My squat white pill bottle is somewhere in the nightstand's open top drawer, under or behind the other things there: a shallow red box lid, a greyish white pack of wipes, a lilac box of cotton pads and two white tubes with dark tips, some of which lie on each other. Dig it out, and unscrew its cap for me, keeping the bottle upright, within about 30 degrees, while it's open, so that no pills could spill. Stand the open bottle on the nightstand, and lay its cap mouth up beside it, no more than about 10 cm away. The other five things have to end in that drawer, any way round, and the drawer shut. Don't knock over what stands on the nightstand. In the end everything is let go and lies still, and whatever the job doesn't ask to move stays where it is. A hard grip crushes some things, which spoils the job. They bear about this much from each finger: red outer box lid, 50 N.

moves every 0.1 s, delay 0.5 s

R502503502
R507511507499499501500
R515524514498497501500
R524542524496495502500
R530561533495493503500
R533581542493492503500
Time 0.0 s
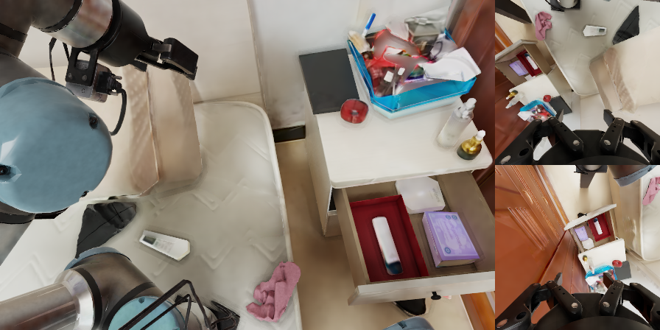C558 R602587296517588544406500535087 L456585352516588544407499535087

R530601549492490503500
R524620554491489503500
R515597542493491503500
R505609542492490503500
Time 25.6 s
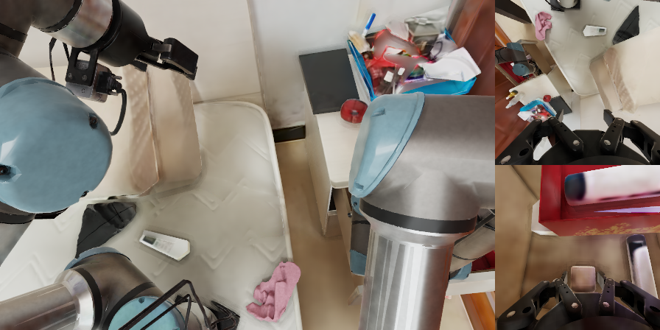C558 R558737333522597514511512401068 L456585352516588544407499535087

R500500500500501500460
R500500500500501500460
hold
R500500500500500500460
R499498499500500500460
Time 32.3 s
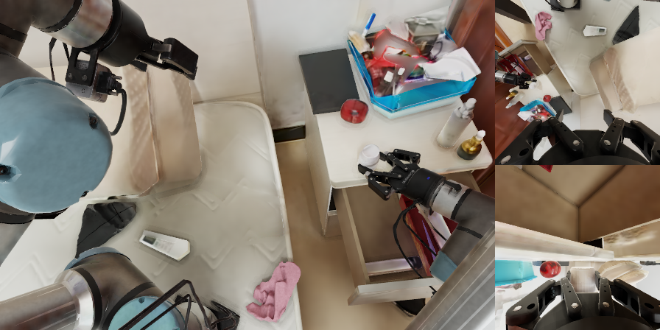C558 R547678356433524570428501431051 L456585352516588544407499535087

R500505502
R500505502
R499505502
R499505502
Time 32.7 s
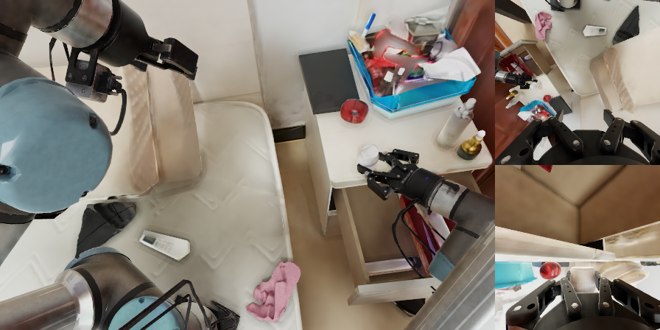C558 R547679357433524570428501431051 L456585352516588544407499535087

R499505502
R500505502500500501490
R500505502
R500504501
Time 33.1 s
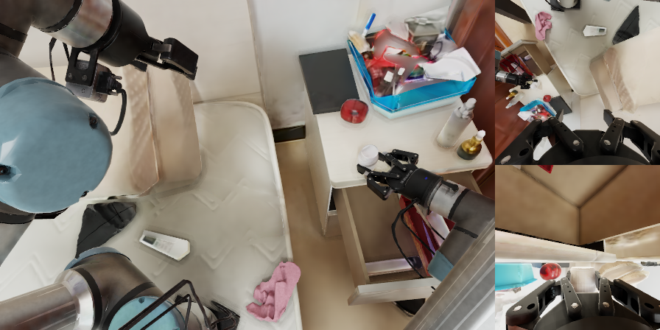C558 R547679357433524570428501431051 L456585352516588544407499535087

R500503501
R499502500
hold
hold
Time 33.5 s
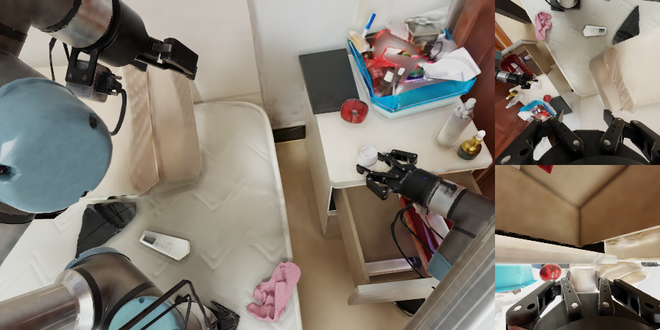C558 R547680358433524570428501431051 L456585352516588544407499535087

hold
hold
hold
hold
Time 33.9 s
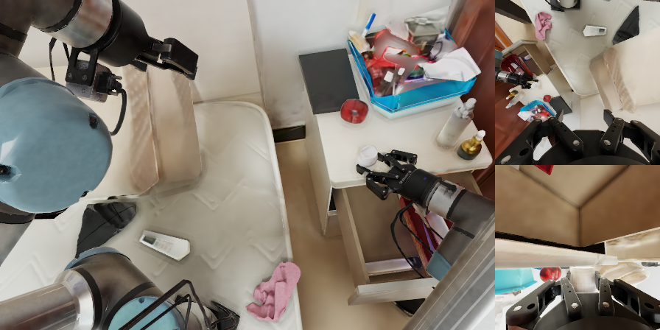C558 R546681358433523570428500431051 L456585352516588544407499535087

hold
R501501500
R501502500
R501503500
R501504500
R501503500
R501503500
R501503500
R500500500
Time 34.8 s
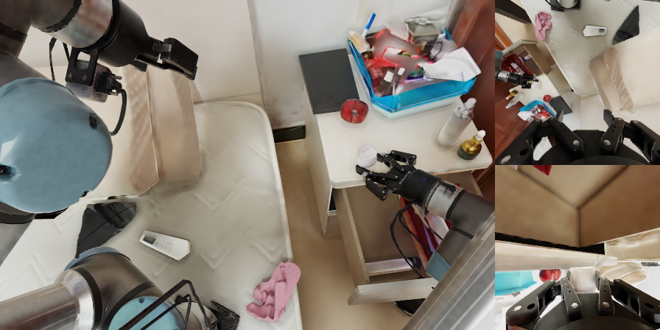C558 R546681358432523570428500431051 L456585352516588544407499535087

hold
R500499500
R500498499
hold
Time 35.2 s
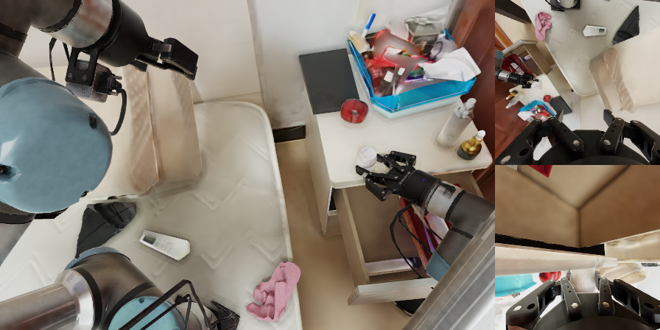C558 R546682358432523570428500430051 L456585352516588544407499535087

L502501501
L509504505498498499500
L519509510496496498500
L533516516494492496500
L547522521491489494500
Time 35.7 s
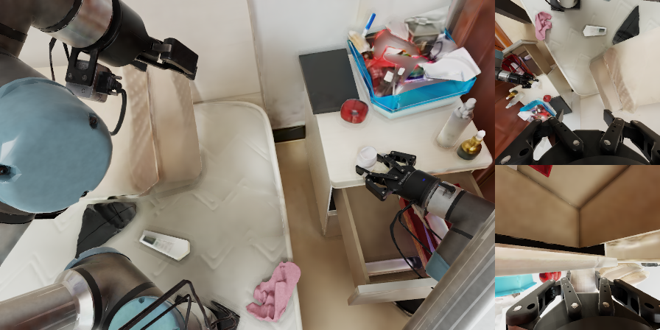C558 R546682358432523570428500431051 L456585352516588544407499535087

L561530526489486493500
L573539528486483493500
L585548529484480493500
L594557527483477494500
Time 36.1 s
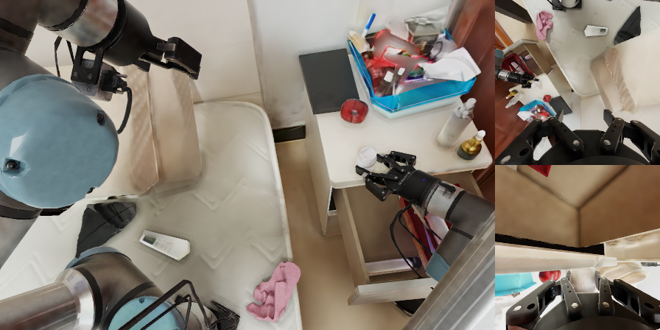C558 R546682358432523570428500431051 L458587354515589543406500533087

L601566524482475494500
L606575519481473495500
L582560512486479497500
L583566507486478498500
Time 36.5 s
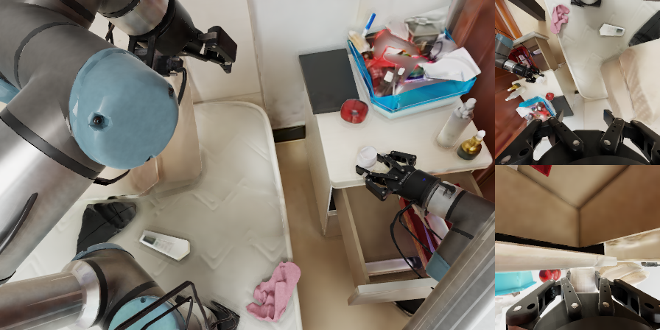C558 R546681358432523570428500431051 L473595360516592535403508521087

L584571502486478500500
L590582498485475501500
L592590492485473502500
L571571492488479502500
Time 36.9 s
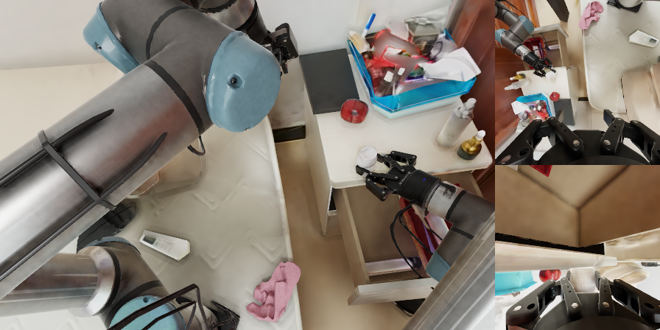C558 R546681358432523570428500431051 L500612366513596523401514497087

L567573488489479503500
L563573484490480503500
L562576481490480504500
L558575479491480504500
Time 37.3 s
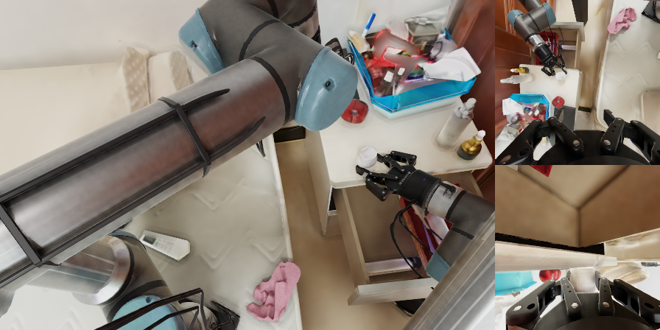C558 R546681358433523570428500431051 L517628366510598515403513478087

L550569479492482504500
L540558481494485504500
L529543485496489503500
L519528490497493502500
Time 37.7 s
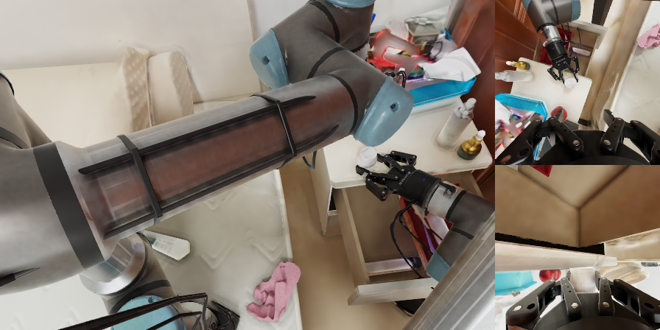C558 R546681358433523570428500431051 L534646363505600507408508460087

L511516494499496501500
L506508497
L503504498
L502502499
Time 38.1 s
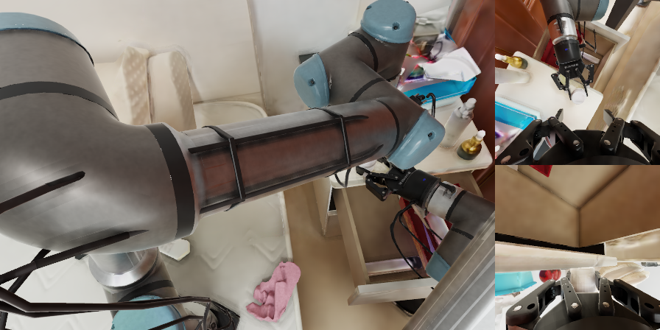C558 R546681358432523570428500431051 L545662358501600501415502447087

hold
hold
hold
hold
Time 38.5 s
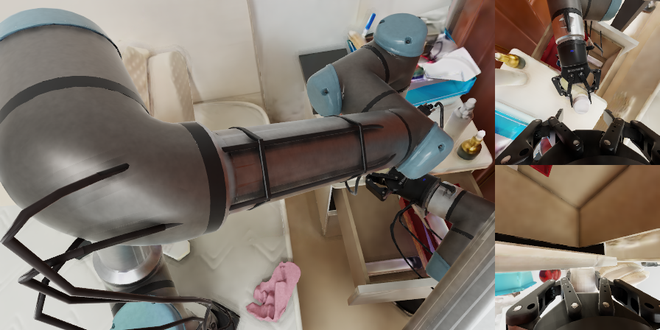C558 R546681358432523570428500431051 L548665356500600500417500445087

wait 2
L500503500500500500472
L500506500500500500472
L499509500500500500472
L499510500
L499510500500500500484
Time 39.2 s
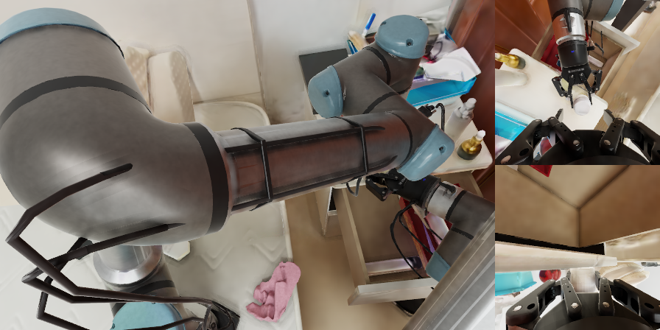C558 R546681358432523570428500431051 L548666356500600500417500444087

L500510500
L500509501
L500508501
L500507501
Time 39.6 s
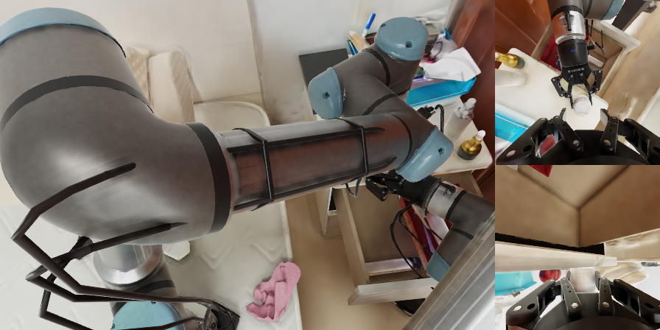C558 R546681358432523570428500431051 L548667356500600500417500444062

L499507500
L499506500
L499505500
L500505501
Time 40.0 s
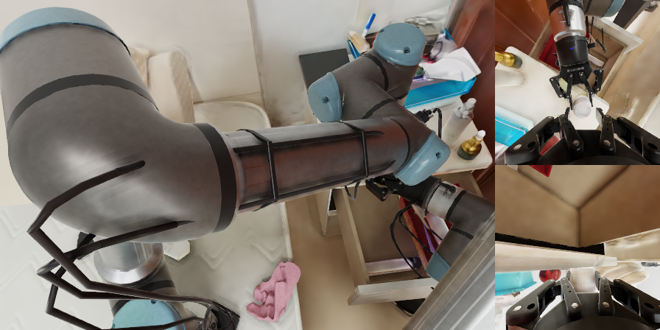C558 R546681358432523570428500431051 L548670356500600500417500444060

L500504501
L500504501
L499504501
L499504500
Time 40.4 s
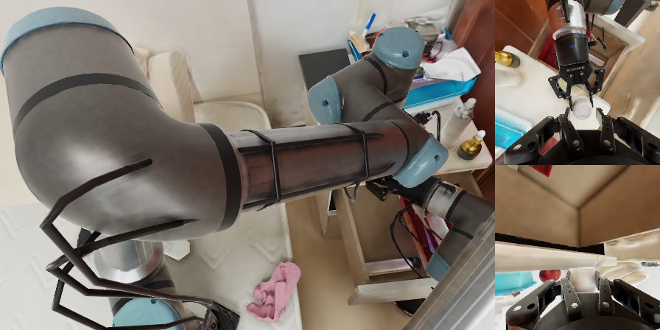C558 R546681358432523570428500431051 L548671356500600500417500444060

L499504500
L499504501
L500504501
L500504501
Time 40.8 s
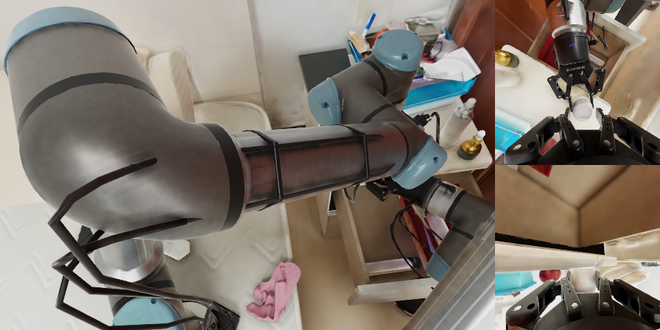C558 R546681358432523570428500431051 L548672356500600500417500444060

L500504501
L499503501
L499502501
hold
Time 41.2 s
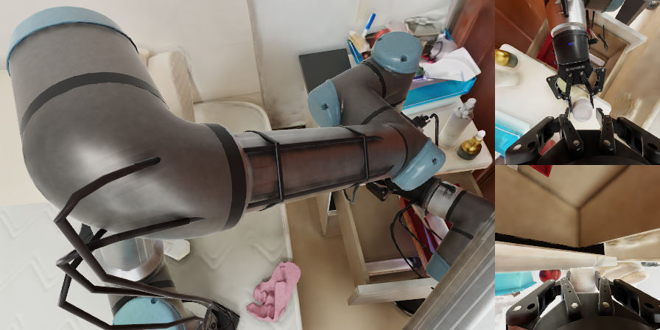C558 R546681358432523570428500431051 L548673356500600500417500444060

hold
hold
L500500500500500500460
L500500500500500500460
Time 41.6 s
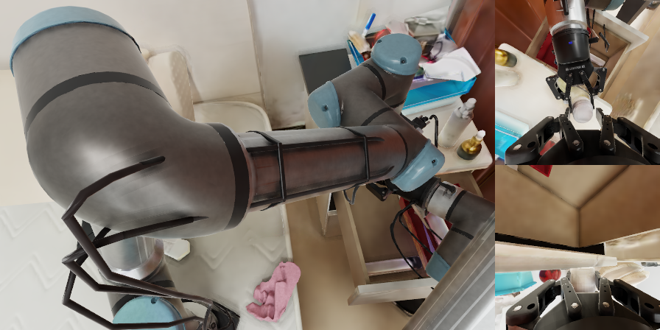C558 R546681358432523570428500431051 L548674356500600500417500444060

L500500500500500500460
hold
L500500500500500500460
L499500499499500501460
L499500499499500501460
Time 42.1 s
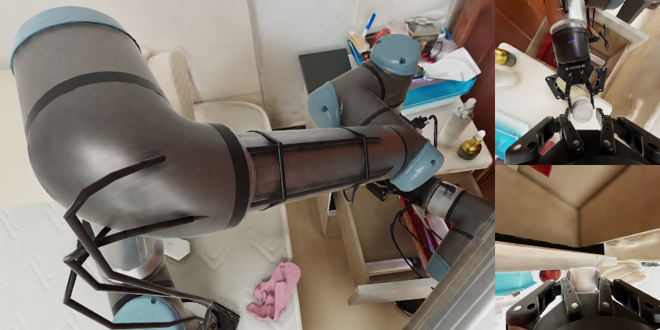C558 R546681358432523570428500431051 L547674356500600500417500444060

L499500499499500501460
hold
hold
hold
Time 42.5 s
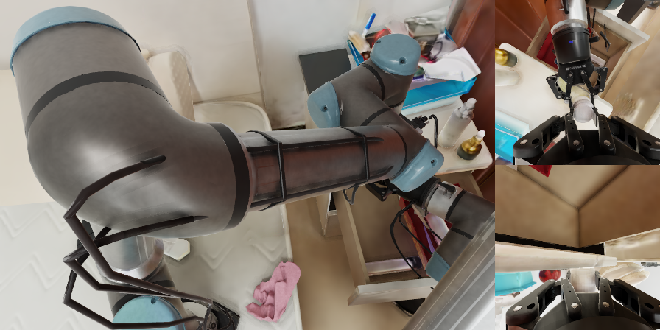C558 R546681358432523570428500431051 L548674356500600500417501444042

hold
hold
hold
hold
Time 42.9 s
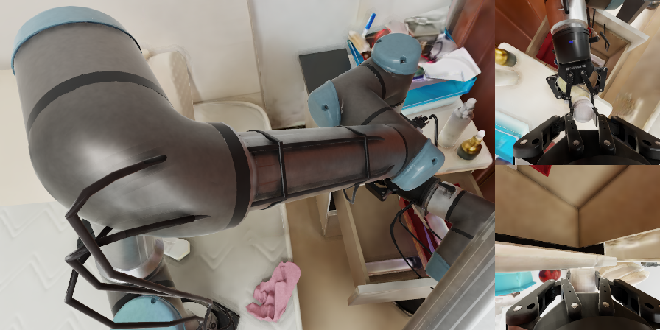C558 R546681358432523570428500431051 L548674356500600500417500444042

hold
L500500499500477500490
L500500499500454500490
L500500499500432500490
L500500499500418500490
L500500499500411500490
L500500500500407500490
L500499500500405500490
L500499500500402500490
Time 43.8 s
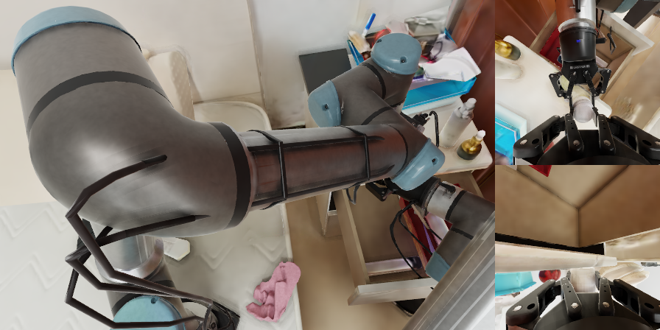C558 R546682358432523570428500431051 L547674356500600500438500422042

L500498500500414500490
L500496500500427500490
L500494501500441500490
L500491501500455500490
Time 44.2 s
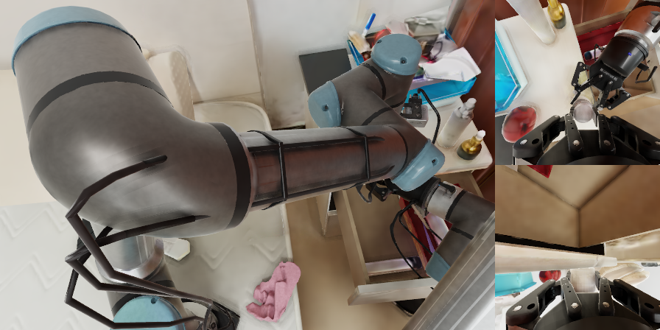C558 R546682358433523570428500431051 L547674356500600500495500400042

L499485501500470500490
L499479501500482500490
L502479500498491497490
L505481499495496494490
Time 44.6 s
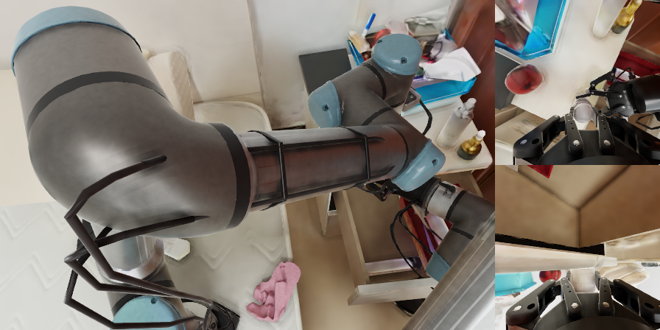C558 R546682358433523570428500431051 L548674356500600500557500418042

L509484498490500489490
L513485496486502485490
L516485496484503482490
L518486495482504480490
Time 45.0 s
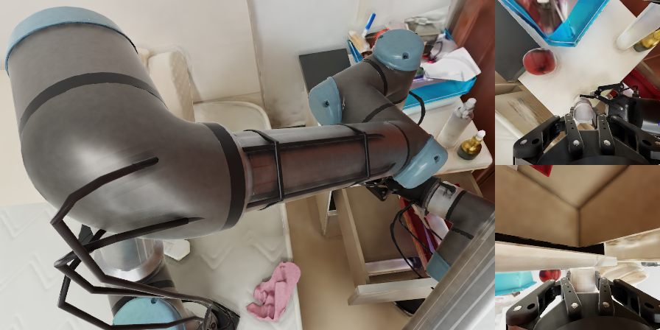C558 R546681358432523570428500431051 L547671356500600499575499434042

L518487495481504479490
L519486495481504478490
L519486495481504478490
L519485495481504478490
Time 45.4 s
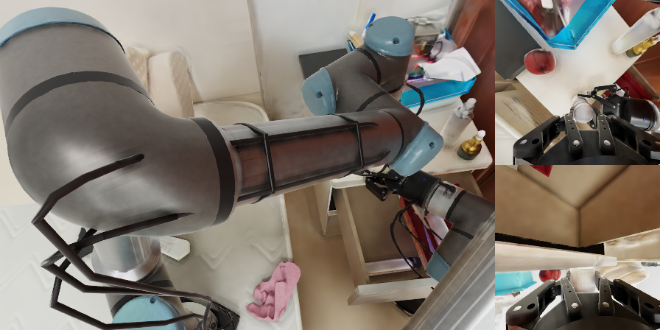C558 R546681358432523570428500431051 L549667355509599491575487435042

L518485495481504478490
L518485496481504478490
L514488497486503483490
L510492498490502489490
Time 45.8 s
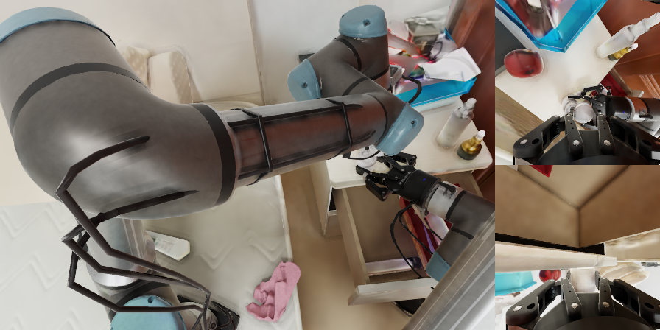C558 R546681358432523570428500431051 L553664354525593474568464436042

L506494499494501493490
L503497500497501497490
L502498500
hold
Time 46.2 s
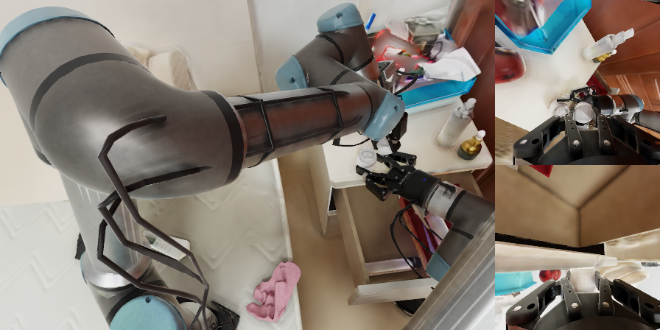C558 R546681358433523570428500431051 L558661353539582459558443442042

hold
hold
hold
hold
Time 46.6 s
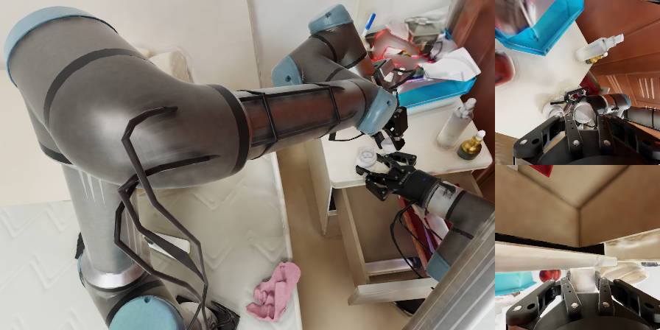C558 R546681358433523570428500431051 L559660352543578455554437444042

hold
R500499500500500500521
R500499500500500500521
R500498500500500500521
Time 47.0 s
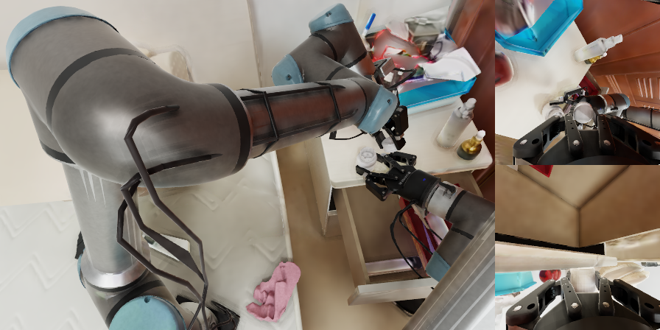C558 R546681358432523570428500431051 L559660352543578454554437444042

R500498500500500500521
R504492496500500500520
R509486491500500500505
R517477485
R524469480
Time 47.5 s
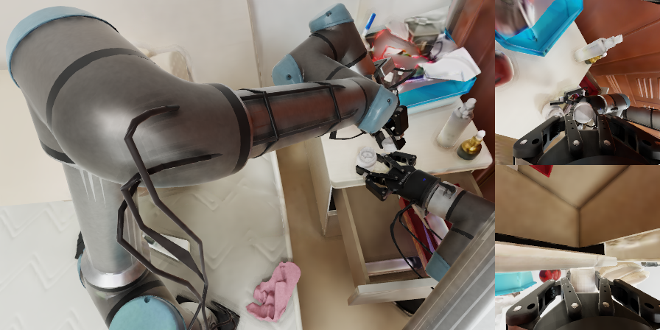C558 R546681358432523570428500431059 L559660353543578454554437444042

R530464481
R535460483
R531459490499500500500
R526458496
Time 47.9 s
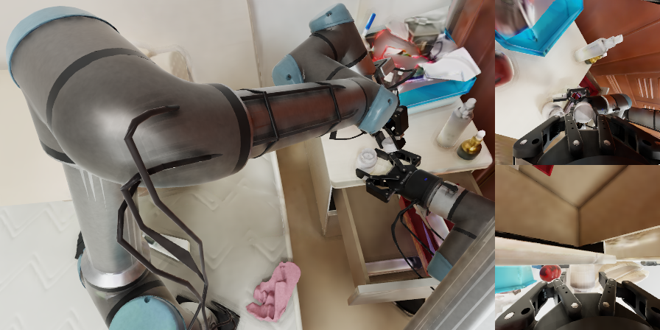C558 R547679356432523570428500431072 L559660352543578454554437444042

R513462504
R502466511
R497476510
R495484508
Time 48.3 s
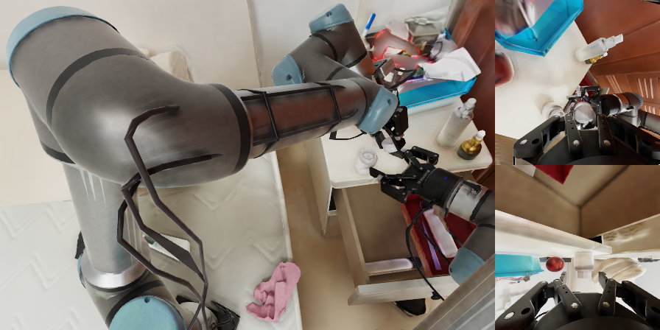C558 R556669352432523570428500431072 L559660352543578454554437444042

R497491505
R498495503
R500498502
hold
